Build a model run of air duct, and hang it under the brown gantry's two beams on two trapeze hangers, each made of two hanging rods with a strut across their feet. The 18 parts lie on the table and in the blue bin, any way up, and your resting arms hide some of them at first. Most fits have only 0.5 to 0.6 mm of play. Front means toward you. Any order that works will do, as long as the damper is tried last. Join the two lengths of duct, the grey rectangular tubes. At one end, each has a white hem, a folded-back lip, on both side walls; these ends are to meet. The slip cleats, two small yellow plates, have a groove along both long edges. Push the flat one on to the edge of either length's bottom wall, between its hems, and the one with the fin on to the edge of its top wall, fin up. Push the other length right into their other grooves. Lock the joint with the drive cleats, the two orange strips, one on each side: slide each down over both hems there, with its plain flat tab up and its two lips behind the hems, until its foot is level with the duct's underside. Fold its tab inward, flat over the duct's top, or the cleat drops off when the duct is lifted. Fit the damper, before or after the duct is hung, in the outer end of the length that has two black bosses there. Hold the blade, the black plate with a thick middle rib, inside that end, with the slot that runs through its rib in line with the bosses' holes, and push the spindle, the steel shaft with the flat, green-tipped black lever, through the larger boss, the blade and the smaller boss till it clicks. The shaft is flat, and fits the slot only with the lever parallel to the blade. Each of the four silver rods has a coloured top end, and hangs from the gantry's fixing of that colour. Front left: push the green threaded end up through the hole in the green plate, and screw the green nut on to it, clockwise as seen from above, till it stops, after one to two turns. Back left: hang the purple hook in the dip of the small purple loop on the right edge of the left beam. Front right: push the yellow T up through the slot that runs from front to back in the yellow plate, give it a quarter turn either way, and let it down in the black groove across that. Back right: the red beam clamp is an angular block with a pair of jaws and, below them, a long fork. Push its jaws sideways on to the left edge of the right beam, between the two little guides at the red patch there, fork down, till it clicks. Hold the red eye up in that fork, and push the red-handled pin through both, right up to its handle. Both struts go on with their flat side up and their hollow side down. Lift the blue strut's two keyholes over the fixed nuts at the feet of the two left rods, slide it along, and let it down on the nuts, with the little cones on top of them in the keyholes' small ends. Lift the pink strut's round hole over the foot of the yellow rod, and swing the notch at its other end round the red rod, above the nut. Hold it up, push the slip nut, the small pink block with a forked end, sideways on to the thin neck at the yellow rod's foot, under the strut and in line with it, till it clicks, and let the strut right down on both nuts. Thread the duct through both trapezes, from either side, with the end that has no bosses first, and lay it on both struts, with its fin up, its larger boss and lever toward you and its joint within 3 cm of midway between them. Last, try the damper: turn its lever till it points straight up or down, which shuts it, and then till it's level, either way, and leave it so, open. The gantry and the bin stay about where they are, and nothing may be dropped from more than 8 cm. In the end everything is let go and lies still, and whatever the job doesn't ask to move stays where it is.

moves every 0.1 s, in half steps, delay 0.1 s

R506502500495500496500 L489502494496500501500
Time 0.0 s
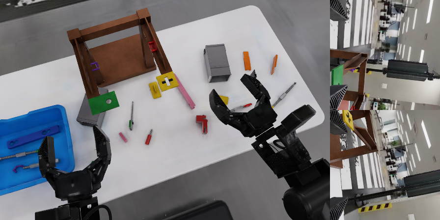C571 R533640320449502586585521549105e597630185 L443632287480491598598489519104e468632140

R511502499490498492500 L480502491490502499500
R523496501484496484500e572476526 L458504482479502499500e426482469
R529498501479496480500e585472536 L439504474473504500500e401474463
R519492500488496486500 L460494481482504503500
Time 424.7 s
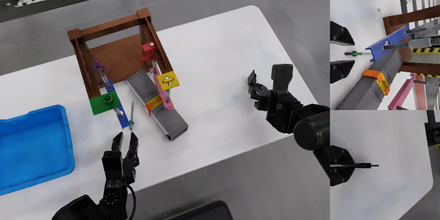C571 R578700343498571570600500503003e607629223 L466691294501550586600501498027e413619184

R497444482501500504499 L501532542
R483462463494498511499 L499530542
R471482448490498518499 L497524535502498501500
R474494450490498518499 L499516529
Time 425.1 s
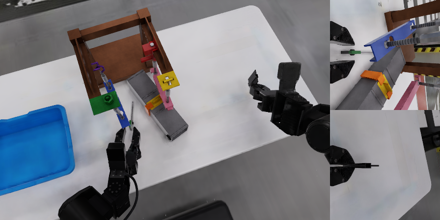C571 R575693336492573568600507504003e610628219 L467697300501550586600500498027e418622188

R474498451490498518499 L499512523
R469498446489498520499 L499506523
R466500443489498520499 L499506521
R469500441487498519499 L501504517
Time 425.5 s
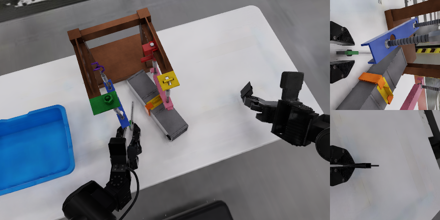C571 R568693325480577561598521505003e610629212 L467700304501550587600500499027e421624191

R467500441487498521499 L499502515
R470500444489498520499 L499502515
R466502443487498519499 L501498511
R462502443487496521499 L501498504
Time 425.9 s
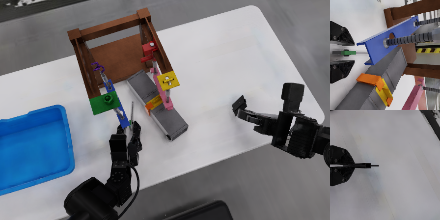C571 R560694312467578553593536504003e610629205 L467701307501550587600501499027e423625192

R467500453489498520499 L501496504
R464502455487498519499 L501496504
R455502452486496523499 L501496503
R464502463487498519499 L501496503
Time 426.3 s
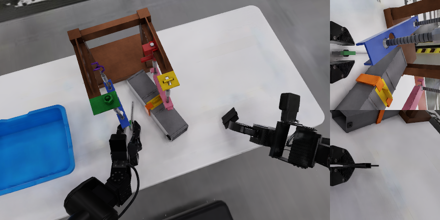C571 R551694302454577545586551502003e609629201 L467701307501550587600501499027e423625192

R463504467487498519499
R450502467486498525499
R459502476488498517499
R456504479488498517499
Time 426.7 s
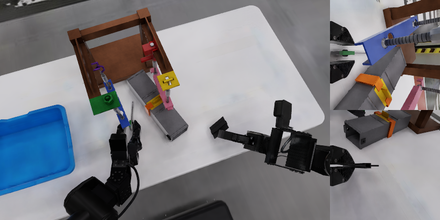C571 R541695294441572536577564497003e607630200 L467701307501550587600500499027e423625192

R440502476486496525499
R454504481487496519499
R457502484488498517499
R449500481487498521499e499502516
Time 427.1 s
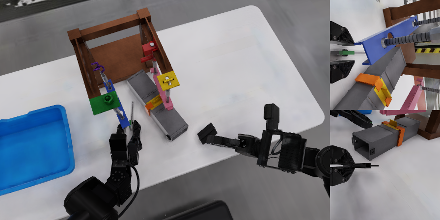C571 R531695290431566528567574492003e604632203 L467701307501550587600500499027e423625192

R454504481489496520499e503500516
R467506485491498514499
R470502488492498512499
R472500489492498512499
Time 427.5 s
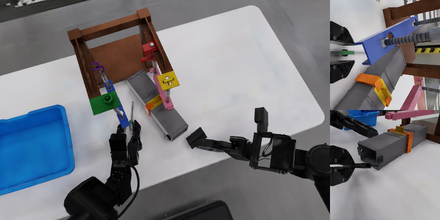C571 R522696286422558522557581487003e603632205 L467701307501550587600500499027e423625192

R479500493495498509499
R484500492496498507499
R485500493496500505499e508496509
R487500496496500505499e510496508
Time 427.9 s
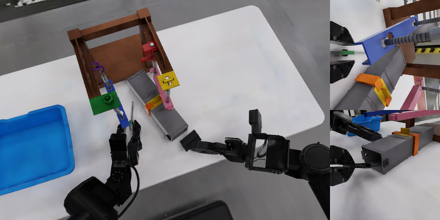C571 R518696284418554519552584484003e601633207 L467701307501550587600500499027e423625192

R490502492496498505499
R487500494498498506499
R490500497499498504499
R496500499 L500500500500500500473
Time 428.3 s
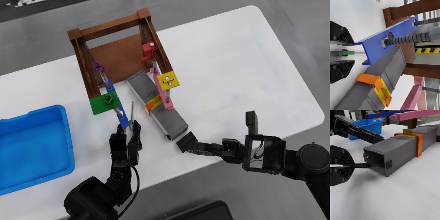C571 R515696283416551518549586483003e602633208 L467701307501550587600500499027e423625192

L500500500500500500473
L500502500500500500483
L500502500500500500494
L500500500500500500494
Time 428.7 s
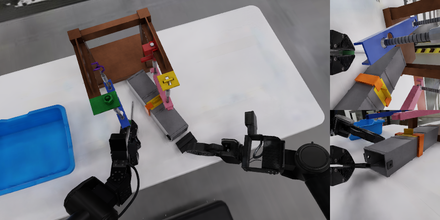C571 R515696283416551517549586483003e602633209 L467701307501550587600500499007e422624192

L500500500500500500494
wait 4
L501488496
L500476494
L501462490501502503494
L503452484504506506494
L509468478510514516494
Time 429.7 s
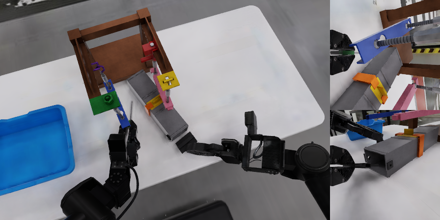C571 R515696283416551517548586483003e602633209 L467695305501549587600502498007e420623191

L513492473511518523494
L515508467513520525494
L513508466515522526494
L511512466513522525494
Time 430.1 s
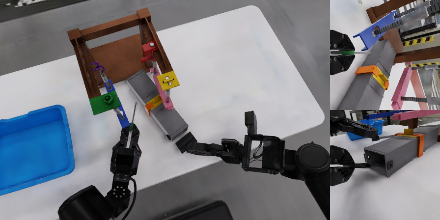C571 R515696283416551517548586483003e602633209 L469692301506540591597519485007e416621189

L511512466513522525494
L511510466513522525494
L511510468513520525494
L510508470513520525494
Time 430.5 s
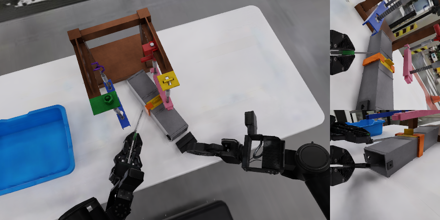C571 R515696283416551517548586483003e602633209 L472694294514533593588539473007e415620187

L510508470513520525494
L507508471515520526494e497500489
L510510470515522526494e497500489
L509514465513520525494
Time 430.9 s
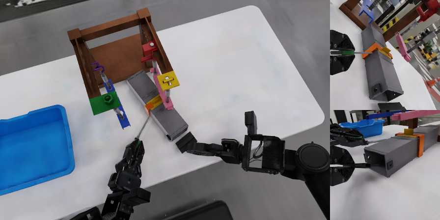C571 R515696283416551517548586483003e602633209 L475695288523525594574559466007e414619186

L509512465513520525494
L510508470512522527494
L507508471514522528494
L507508471515520526494
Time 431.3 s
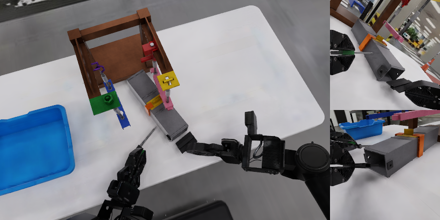C571 R515696283416551517548586483003e602633209 L478696281534521592555575462007e413619185

L507510473511516523494
L504506482508512515494
L505504485506510513494
L502502486506510513494
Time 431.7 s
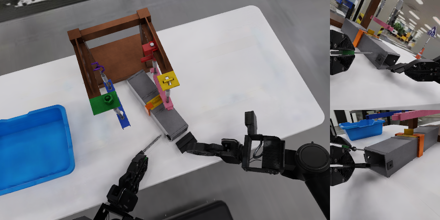C571 R515696283416551517548586483003e602633209 L479698277541520589539584463007e412618185

L503502484507510511494
L504502487507510511494
L501504492504506508494
L500504494504504508494
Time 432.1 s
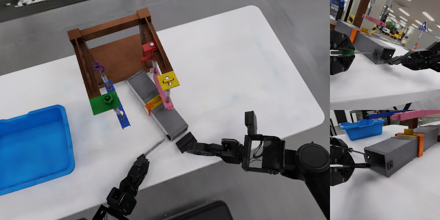C571 R515696283416551517548586483003e602633209 L481698274546519587530589465007e412617185

L501504490505506510494
L501502492503504505494
hold
hold
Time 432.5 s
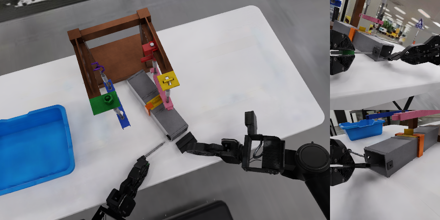C571 R515696283416551517548586483003e602633209 L481699273548519586525591466007e411617185

hold
R494500504
R489498509
R488500511
R486502510
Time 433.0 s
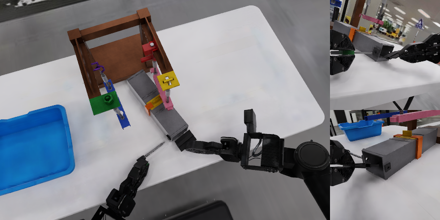C571 R514695285416551517548586483003e601633210 L481699273548519586525591466007e411617185

R488504511497500501499
R489504509494500504499
R494506506490500511499e504496533
R498506506486500518499e505496542
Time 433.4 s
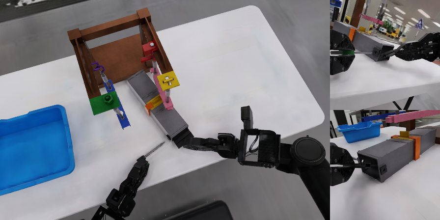C571 R512695287414548516545587481003e600634214 L481699273548519586525591466007e411617185

R504512506484500518499
R501510504483500520499
R501510504483500520499
R502510507484500518499
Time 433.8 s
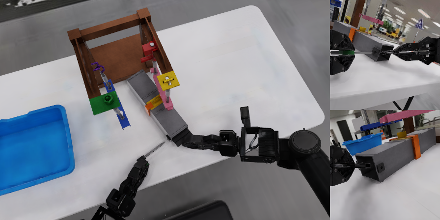C571 R512695288407536512531590471003e599633222 L481699273548519586525591466007e411617185

R499510510491498510499
R494510511
R494504506
R492504504
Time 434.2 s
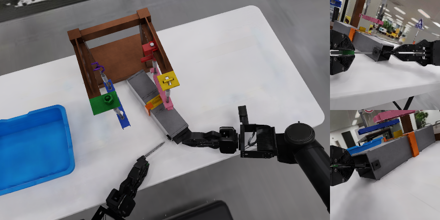C571 R511696291405530509526591467003e597632230 L481699273548519586525591466007e411617185

R490506505
R492506506
R491504508
R491504508
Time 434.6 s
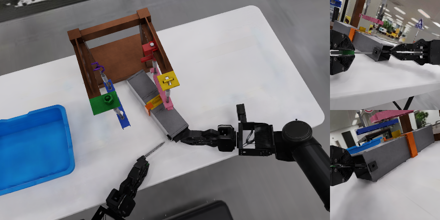C571 R510697292405530509526591467003e596632232 L481699273548519586525591466007e411617185

R492504504
R496504499
R499504497
R499504497
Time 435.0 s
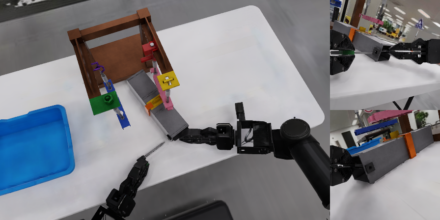C571 R509697293405530509526591467003e595632233 L481699273548519586525591466007e411617185

R499504497
R499504496
R499504497
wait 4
L505498504
L510496508500502500494
L508498507
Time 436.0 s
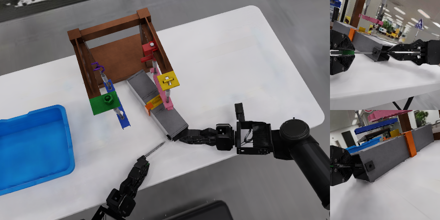C571 R509697293405531509526590466003e595632233 L481698273548519586525591466007e411617186

L506498506
L508498507500502500494
L508498507
L506500506
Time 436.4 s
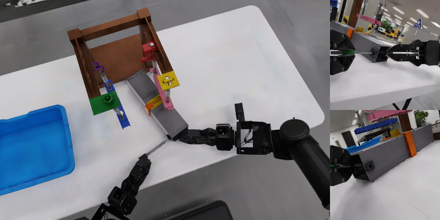C571 R509697293405531509526590466003e595632233 L482698274549519585525591466007e412617186

L506502506
L510500508
L510500509
L508500507
